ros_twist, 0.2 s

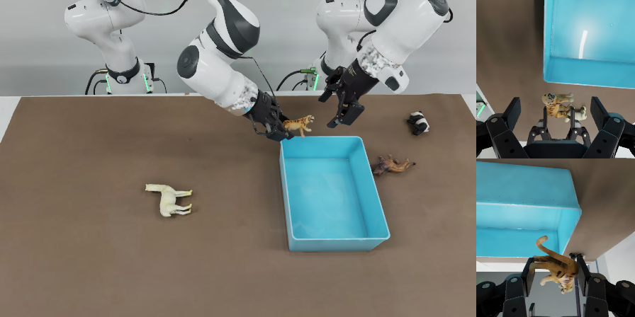R 455 133 188, -6 70 -71, -100 -7 1, 52. L 442 227 229, 1 -41 -91, 100 7 -2, 88. Camera 1049 -42 888, -58 5 -81, 4 100 3

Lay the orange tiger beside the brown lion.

right_twist: {linear: {x: 0.000, y: 0.000, z: 0.000}, angular: {x: 0.00, y: 0.00, z: 0.00}}
right_gripper: {position: 0.011}
left_twist: {linear: {x: 0.002, y: -0.028, z: -0.028}, angular: {x: 0.01, y: 0.00, z: 0.01}}
left_gripper: {position: 0.088}
